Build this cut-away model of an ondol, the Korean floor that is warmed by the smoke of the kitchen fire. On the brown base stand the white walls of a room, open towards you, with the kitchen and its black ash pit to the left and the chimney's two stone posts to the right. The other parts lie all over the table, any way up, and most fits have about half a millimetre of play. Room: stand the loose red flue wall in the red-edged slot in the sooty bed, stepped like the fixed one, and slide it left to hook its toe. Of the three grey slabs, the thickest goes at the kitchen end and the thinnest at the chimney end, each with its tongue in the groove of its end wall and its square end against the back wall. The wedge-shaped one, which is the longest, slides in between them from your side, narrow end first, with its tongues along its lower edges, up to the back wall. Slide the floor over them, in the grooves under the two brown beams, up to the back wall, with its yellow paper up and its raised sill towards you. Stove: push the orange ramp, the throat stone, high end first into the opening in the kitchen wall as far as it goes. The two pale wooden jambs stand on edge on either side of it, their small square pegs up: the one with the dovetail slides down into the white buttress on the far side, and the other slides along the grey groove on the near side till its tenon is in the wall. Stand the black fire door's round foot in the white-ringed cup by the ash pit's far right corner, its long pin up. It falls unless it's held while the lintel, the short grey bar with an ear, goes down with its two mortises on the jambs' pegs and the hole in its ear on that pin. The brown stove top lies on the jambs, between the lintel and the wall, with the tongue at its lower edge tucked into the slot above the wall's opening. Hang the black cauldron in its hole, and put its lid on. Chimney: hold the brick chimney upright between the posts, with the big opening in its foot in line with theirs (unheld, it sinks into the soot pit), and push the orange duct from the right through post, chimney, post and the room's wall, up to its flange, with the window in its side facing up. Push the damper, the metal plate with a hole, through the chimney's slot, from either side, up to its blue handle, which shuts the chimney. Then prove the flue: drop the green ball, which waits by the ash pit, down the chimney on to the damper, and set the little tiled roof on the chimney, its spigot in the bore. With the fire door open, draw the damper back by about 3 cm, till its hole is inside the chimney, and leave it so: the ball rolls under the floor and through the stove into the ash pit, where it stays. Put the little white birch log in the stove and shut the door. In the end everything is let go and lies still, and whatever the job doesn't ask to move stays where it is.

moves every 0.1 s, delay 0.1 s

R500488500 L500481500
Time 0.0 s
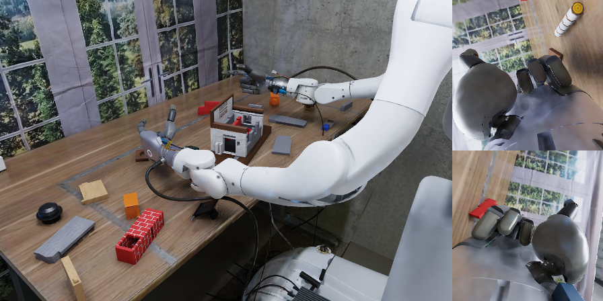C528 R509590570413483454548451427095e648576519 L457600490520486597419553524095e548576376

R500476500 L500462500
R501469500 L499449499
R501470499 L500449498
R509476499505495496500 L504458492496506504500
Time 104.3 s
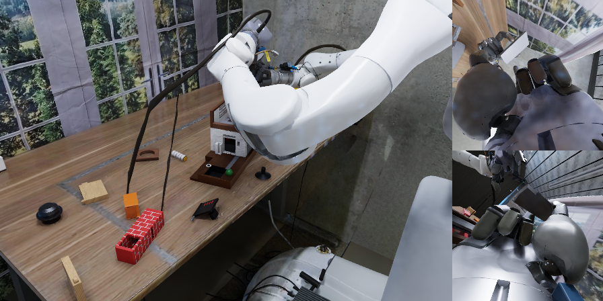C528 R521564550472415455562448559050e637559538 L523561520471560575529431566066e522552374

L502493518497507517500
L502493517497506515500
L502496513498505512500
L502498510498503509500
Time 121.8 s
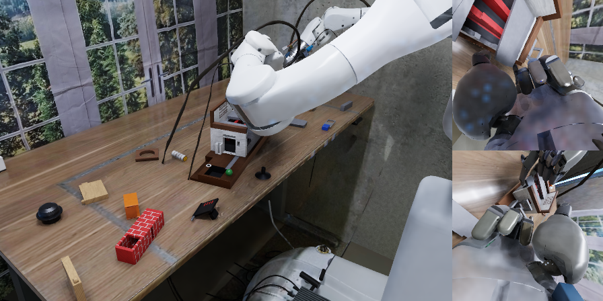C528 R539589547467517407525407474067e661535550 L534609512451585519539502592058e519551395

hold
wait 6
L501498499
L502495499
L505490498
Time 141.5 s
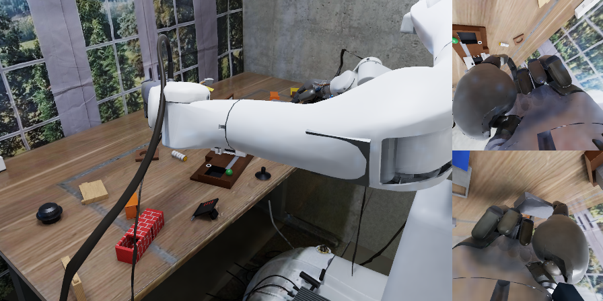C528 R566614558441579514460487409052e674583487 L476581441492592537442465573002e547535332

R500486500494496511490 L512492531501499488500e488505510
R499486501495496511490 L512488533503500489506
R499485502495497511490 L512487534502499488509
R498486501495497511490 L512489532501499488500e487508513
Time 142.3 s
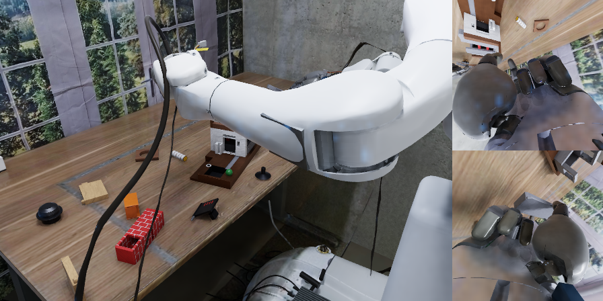C528 R562603557418557494480462410052e684579479 L485573466523588541429486569016e538540341

R496488502495497511490 L513487535502500487512e488518520
R495488501495496511490 L512486535502499488506e489519522
R496488501495496511490 L513484536503499488513
R495488501495497511490 L513484536503499488512
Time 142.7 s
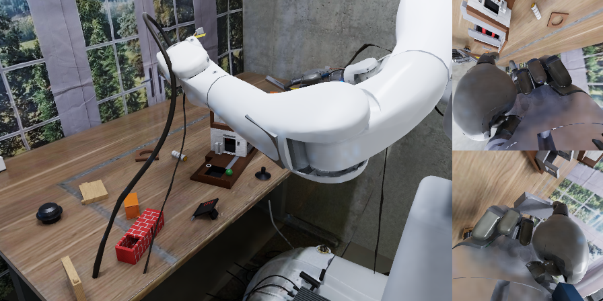C528 R559598556411542485492453412052e686579477 L489569478537582543426498568033e533545349

R494489501495497511490 L513486535503499488506
R493489500495496511490 L513486535502499487512
R493488501495496511490 L514486535502499487511
R492487501495496511490 L513486535503500488505
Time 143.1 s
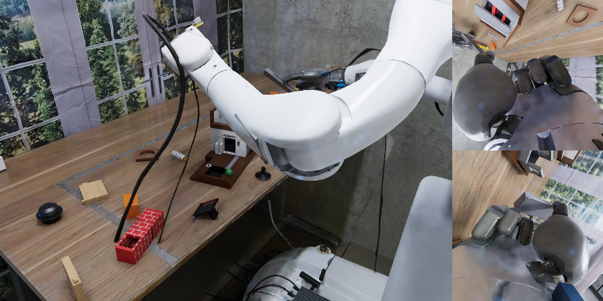C528 R556593555406526477505446416052e685579475 L494565492550573546425510566047e529551358

R491486501495496511490 L514486535503500488511
R490487501494496512490 L512487534502499487511
R491487501495497512490 L512488532502499487506
R490487501495497512490 L512488533502499487507
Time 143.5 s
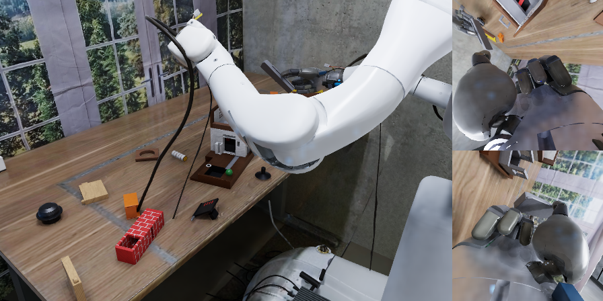C528 R553588555405509470519442421052e682580475 L499560505562562549427521565058e526555369

R488486500494496512490 L512489534502499487507
R489487500495496511490 L511489532502499488500
R488486500495496512490 L510490532502498487500
R487485499494495513490 L511490534502498486500
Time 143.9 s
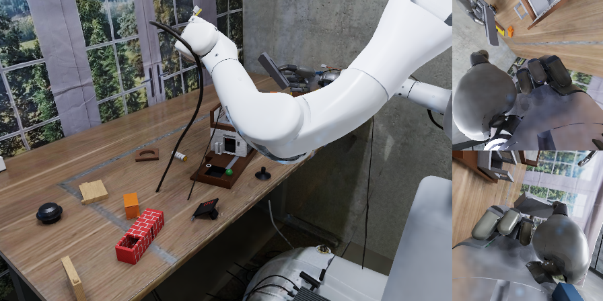C528 R548584554407491464534440427052e677582475 L503556517571548552431533564063e525558381

R488487500495496511490 L510491530501499488500
R486486500495496512490 L510491530502499487500
R483484498494495514490 L509491533502498485500
R485487498495496511490 L509494527501499488500
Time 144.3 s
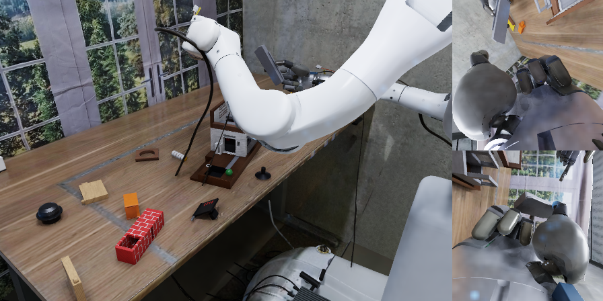C528 R543579553413472460549442435052e670584476 L508553530578532554437545563063e526560392

R479484497497498507490 L507495525502499489500
R473479495497498506490 L506496527502498487500
R472477493497498506490 L507498526501499487500
R475482495499499504490 L504499515501500493500
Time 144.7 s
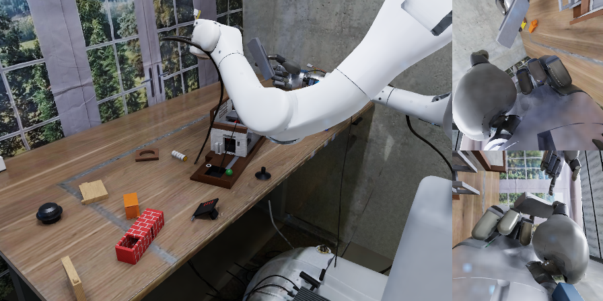C528 R534572551416464459555443439052e663586478 L511551540581518556444554563063e528561401

R479487496 L500500505
R482489496
R485491497
R488492497
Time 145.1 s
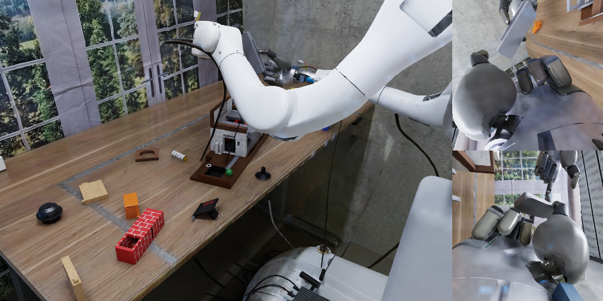C528 R528569550417463459556444439052e658587479 L511551541581516556445554564063e528562404

R490493498e496500506
R492494498e497500506
R492494498
R492494498
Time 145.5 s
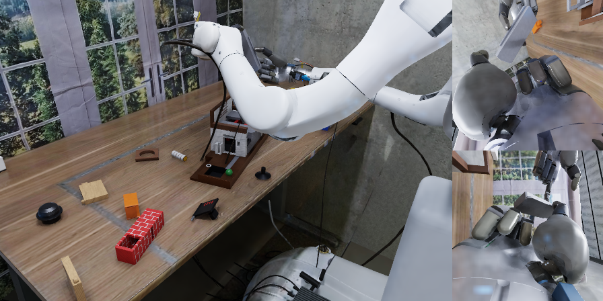C528 R524567549417463459556444439052e656587480 L511551541581516556445554564063e528562404

R492494498
R495496499
R497497500
R499499500
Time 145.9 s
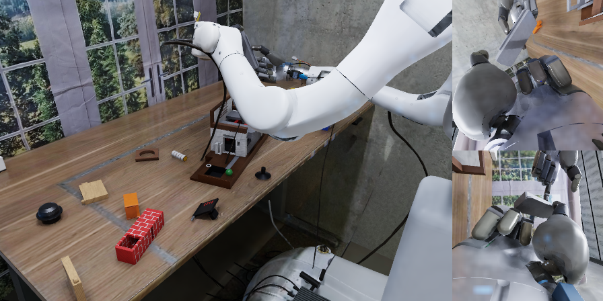C528 R523566548417463458556444439052e655587480 L511551541581516556445554564064e528561404

R499499500
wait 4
L497499510
L495498518
L497497515
L499498513501500499500
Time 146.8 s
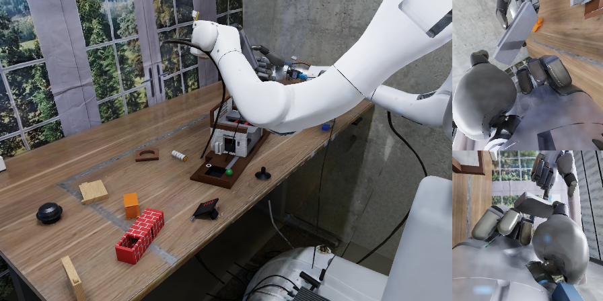C528 R522566548417462458556444439052e655587481 L510550545581516556445554564064e528560408

L500500513
L502501511
L504500508
L505500507
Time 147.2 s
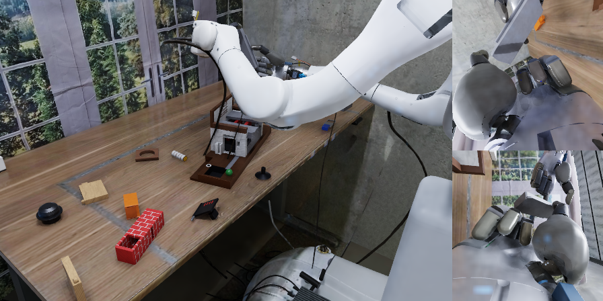C528 R522566548417462458556444439052e655587481 L510550549581514556446554564064e528559411

L506501506
L504501504
L504501503
L505502504
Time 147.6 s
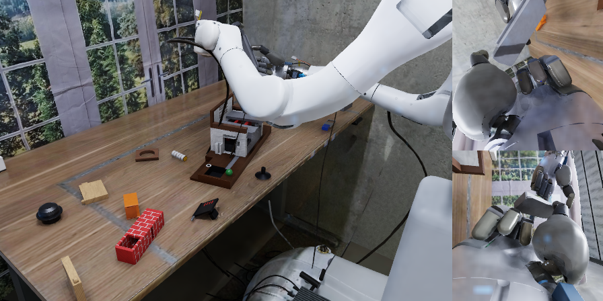C528 R522566548417462458556444439052e655587481 L512551551581514556446554564064e529559412

L505501504
L504501502500501500469
L502501500500500500469
L502501500500500500488
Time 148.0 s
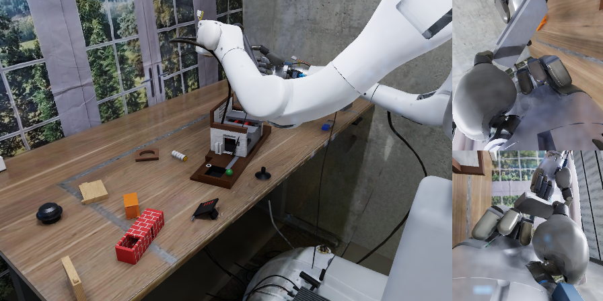C528 R522566548417462458556444439052e655587481 L513551552581514556446554564048e529559413

L502501500500500500488
L501501500500501500488
hold
hold
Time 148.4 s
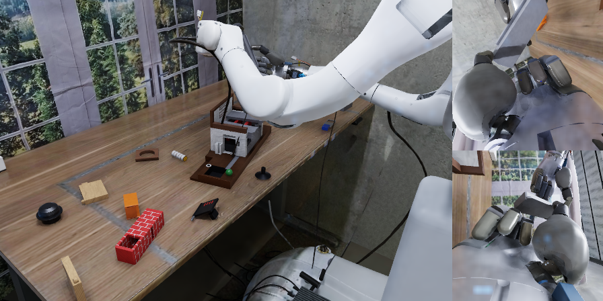C528 R522566548417462458556444439051e655587481 L513551552582514556446554565048e529559413

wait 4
R500499500
R499499500
R499499500499500500520
R499499501500500500520
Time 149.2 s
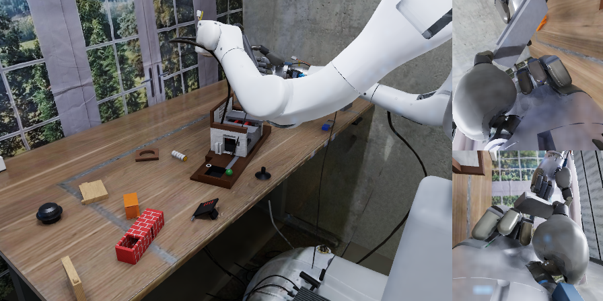C528 R522566548417462459556444439055e655587481 L513551552582515556446554565048e529559413

R499498500500500500512
hold
hold
R500502499
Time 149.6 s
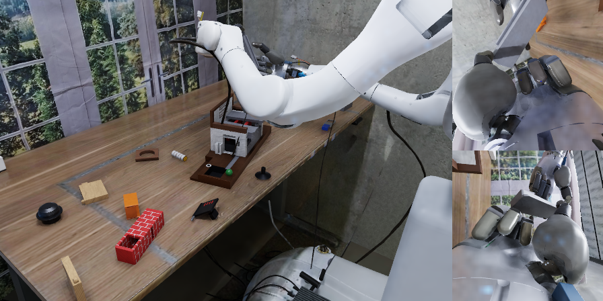C528 R522565549417462459556444439066e655587481 L513551552582515556446554565048e529559413

R500502499
R500502499
R500502499
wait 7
R503501501
R505502502
R509504505
R511504506
R509503506
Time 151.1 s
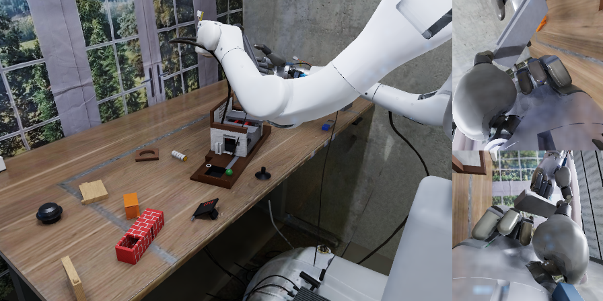C528 R525567549417462458556444439066e656587481 L513551552582515556446554565048e529559413

R508503505
R508502504
R508503505
R507503505
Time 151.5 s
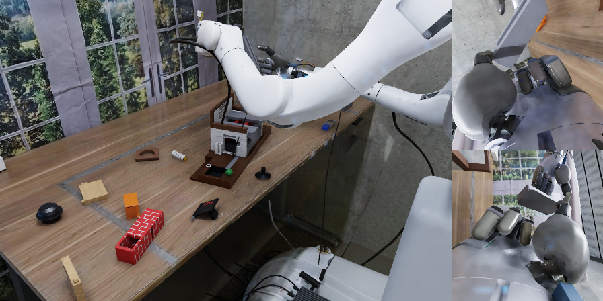C528 R528568551417462458556444439066e658587481 L513551552582515556446554565048e529559413

R507502505
R507502504
R505501503
R502500502
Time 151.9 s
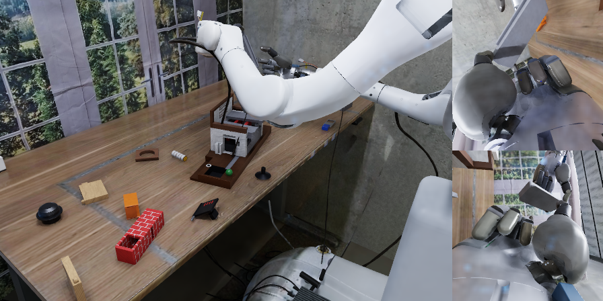C528 R530569552417462459556444439066e660587481 L513551552582515556446554565048e529559413

hold
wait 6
R514504504497496495500 L508498491500504506490
R528509507493492490500 L515496482501509512490
R524507507496496492500 L510498486500507510490
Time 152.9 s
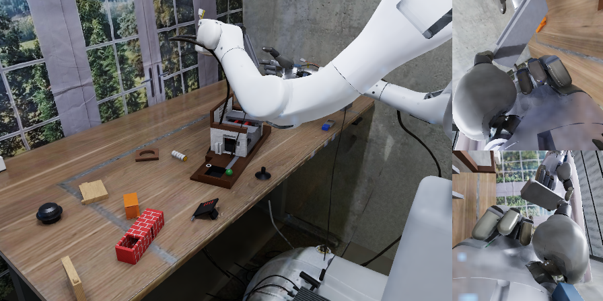C528 R534571553418465455556437446066e663586483 L516550549584520551447549569048e528559411

R517510499496496491500 L510500486500506510490
R515516489492492488500 L515499481501509514490
R516521486492491485500 L519500477501511516490
R513521484493492485500 L519503476501511517490
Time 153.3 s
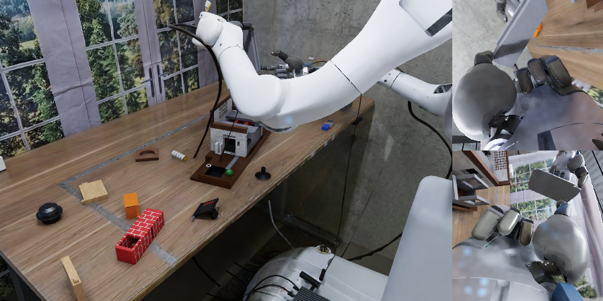C528 R541576550418473450550424458066e671584488 L522549542585534542447539576048e525557405

R510522480493491486500 L520504476501512517490
R509522479492491486500 L520507475501512516490
R508523478492491486500 L520509475501511516490
R507520479492491487500 L520511475500511516490
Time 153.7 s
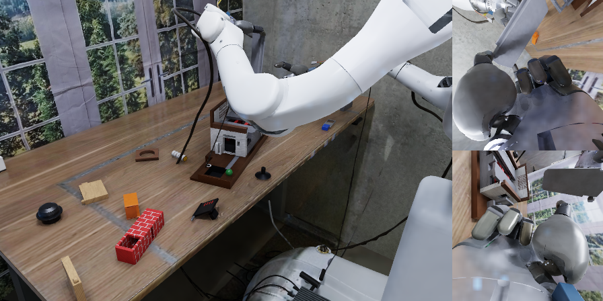C528 R544586541420482442538411474066e674582494 L530550532580552529453525585048e522555398

R506520479492491487500 L522515474500511516490
R506521480493492486500 L522517474501511516490
R507521482493492486500e497493526 L522519474501511516490
R508519483492491487500e498490530 L521521474500511516490
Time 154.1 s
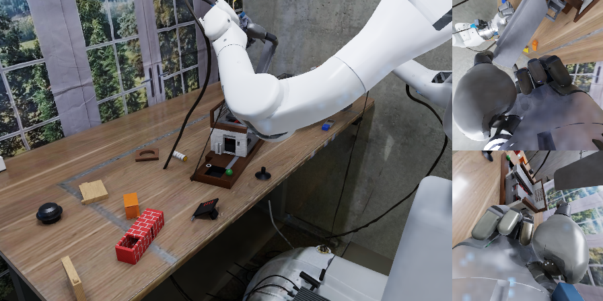C528 R547594531425489434523403490066e673580501 L539555522570569519463513592048e521554392

R506515492496494491500 L513515483499506509490
R502506498499498497500 L513515484500506509490
L516520479501509513490
Re511491510 L513516483500507509490
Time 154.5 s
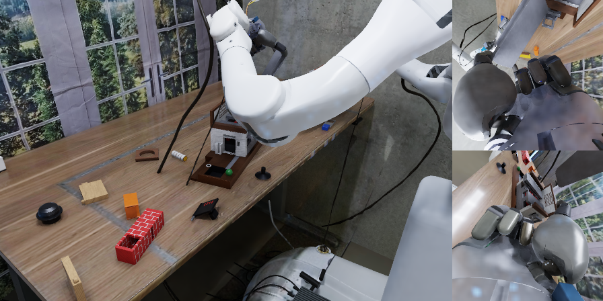C528 R549597529428492431516401495066e673578507 L545560514560579513473505596048e521554387

Re514488513 L513518484499506509490
R502507501 L515522480500508513490
R502506499 L514518483500507509490
R501503499e509492508 L513520483500507509490
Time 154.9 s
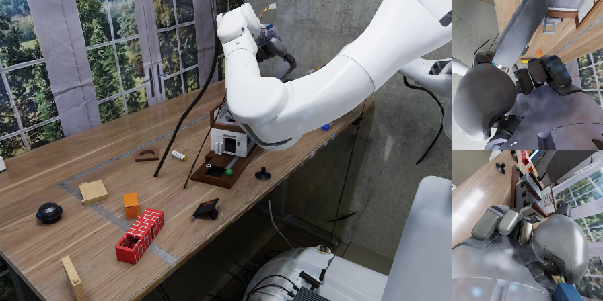C528 R548597529428492431517402495066e677575511 L551566508550586508481501598048e521553383

R501502499e510490510 L514525481500509513490
R502505500 L513520484500507509490
R501504498 L512520484500507509490
R501502499 L513526482500508513490
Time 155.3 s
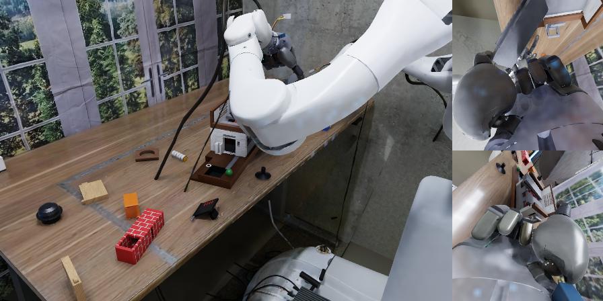C528 R549597529428492431517402495066e679572513 L555574502536593505492498600048e522553379

R501502499e507492508 L512521485500507509490
R501502499e508490509 L513521485500507509490
R502505500 L512527483501508513490
R501504499 L512521485500507509490
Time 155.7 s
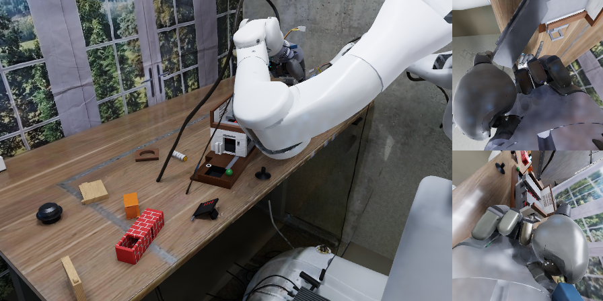C528 R549597529428491431517402495066e680571515 L560582496520598504504495600048e522553377

R500502499 L511523485500507509490
R500502499 L509529484500509513490
Re504494505 L509522487499507508490
Re505493506 L508522489500507509490
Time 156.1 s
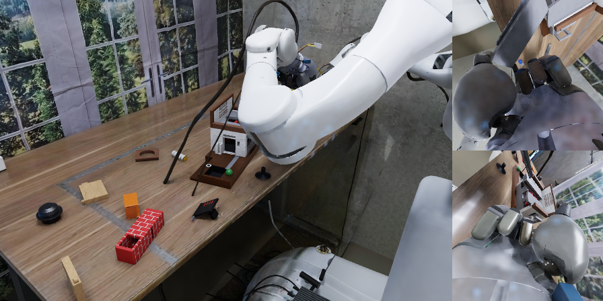C528 R548597529428491431517402495066e681570515 L565591490508600503515496599048e524554375

R502504500 L504526489501508513490
R502504499 L507520489500507508490
R501502499 L504517492500506507490
R500502499 L499519494500506509490
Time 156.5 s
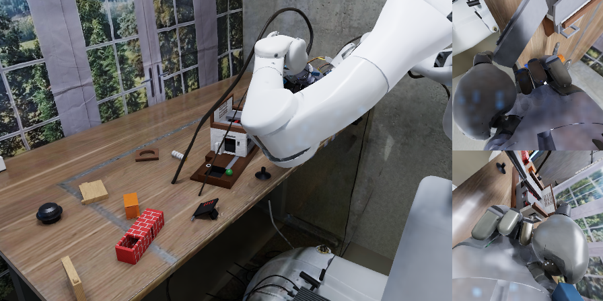C528 R549597530428492431517402495066e682569517 L565598487494600505525497597048e525555374

R500502499 L501518494500506509490
L502512497500504506490
L500509499500504505490
L497508500501504505490
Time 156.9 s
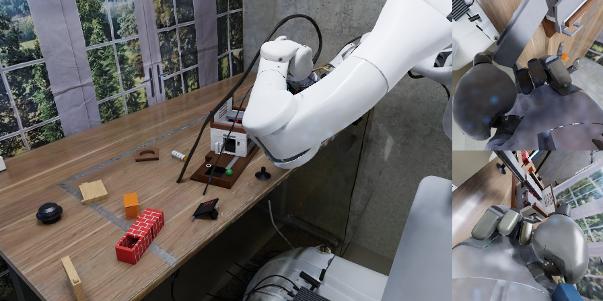C528 R549597529428492431516401495066e682569517 L566604486484599506532500595048e525556375

L494507501501503505490
L493507501500503505490
L494507501500503505490
Re503496503 L494507502500503505490
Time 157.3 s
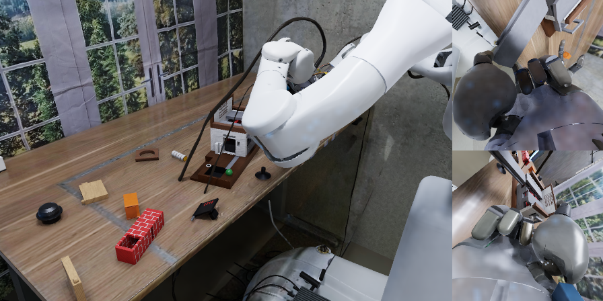C528 R549598529428492431516401495066e682569517 L564606486478597508537501593048e525556376

Re503496503 L496505501500502503490
L497503501
R501501499 L497502501
L497502501
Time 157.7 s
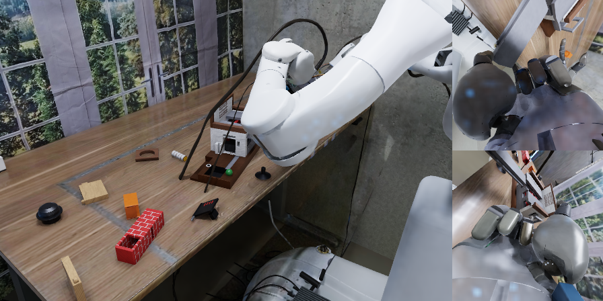C528 R548598529428492431516401495066e682568517 L563607486476597509539502592048e524556377

L498501500
L498501500
L498502500
L498502500
L498501500
L498501500
L498501500
L498501500
L498501500
L498502500
L495502501
L492502502499500502490
L491502503
L492502504
